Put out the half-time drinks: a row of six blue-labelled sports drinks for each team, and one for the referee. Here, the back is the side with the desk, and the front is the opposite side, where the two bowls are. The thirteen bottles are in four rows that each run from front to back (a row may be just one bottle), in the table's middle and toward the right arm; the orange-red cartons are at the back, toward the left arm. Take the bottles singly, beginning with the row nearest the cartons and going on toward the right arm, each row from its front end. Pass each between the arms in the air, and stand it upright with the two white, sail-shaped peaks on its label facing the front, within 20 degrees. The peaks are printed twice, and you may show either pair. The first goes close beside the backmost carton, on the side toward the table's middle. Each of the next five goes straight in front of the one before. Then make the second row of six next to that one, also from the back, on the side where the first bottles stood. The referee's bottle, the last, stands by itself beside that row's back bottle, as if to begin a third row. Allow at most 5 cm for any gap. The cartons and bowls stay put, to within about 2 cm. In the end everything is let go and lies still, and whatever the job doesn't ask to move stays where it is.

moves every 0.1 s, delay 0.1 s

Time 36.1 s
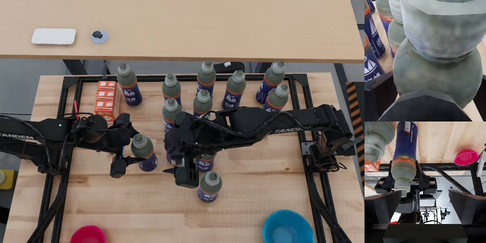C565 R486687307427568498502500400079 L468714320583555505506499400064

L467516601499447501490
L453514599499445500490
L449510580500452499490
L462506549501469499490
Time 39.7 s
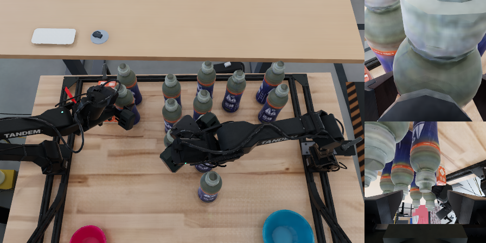C565 R494699326449569551429500430069 L450721366549555568581500441064

R497505502 L499511499
R497505502 L499509500
R497505502 L499507500
R498505503 L499503500500500501514
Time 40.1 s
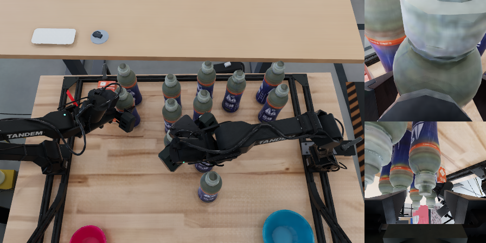C565 R492700327449569551429499430063 L449724366549555568581500441064

R497505503 L500502499500500501514
R497505502 L500501500500500500512
R497504503 L499504499
R498505503 L496501496
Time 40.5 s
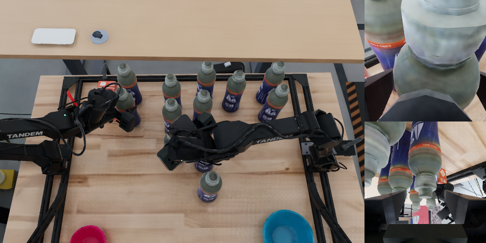C565 R491702328449569551429499430063 L450724366550554568581499442076

R498505503 L494498492
R497505503 L493496490
R497504502 L493495491
R497505503 L493496492
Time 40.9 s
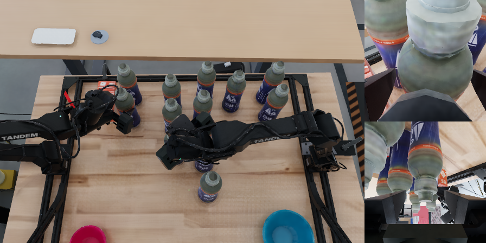C565 R490704329449569551429499430063 L447722363550554568581499441076

R498505503 L493495491
R498504502 L492496491
R499503502 L493495491
R499502501 L493496492
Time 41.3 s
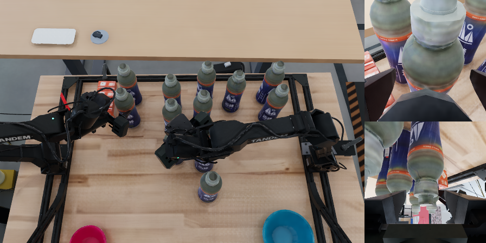C565 R489706330449569551429499430063 L445719360550554568581500441076

R499503501 L493496491
R499501501501500499460 L493495491
R499501500500500499460 L493496491
R500500500500500500460 L495492495
